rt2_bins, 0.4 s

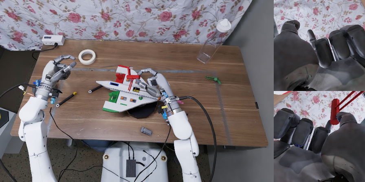R 505 0 339, 28 95 -12, -96 29 5, 14, tips -35 -156 230, -33 -178 232, -13 -144 135, 8 -147 132, 28 -154 129. L 576 288 348, 36 -93 3, 91 34 -26, 23, tips -59 149 224, -58 181 224, -25 147 126, -5 154 128, 13 161 121. Camera 149 4 947, 43 0 -90, 2 -100 1

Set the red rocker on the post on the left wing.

0 122 130 129 133 135 131 255 128 128 128 128 128 128 128 128 128 128 128 128 128 128 128 128 128 128 128 128 128 187 128 128 128 128 128 128 128 128 128 128 128 128 128 128 128
